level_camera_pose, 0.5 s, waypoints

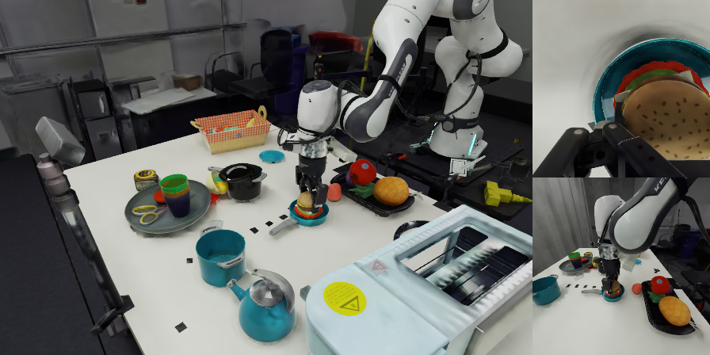R 119 582 854, -1 100 0, 39 0 -92, 65. Camera 622, 0 50 87, 100 1 0
R530646464499600500539500408065

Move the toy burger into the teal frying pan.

R530641464500600500539500408082
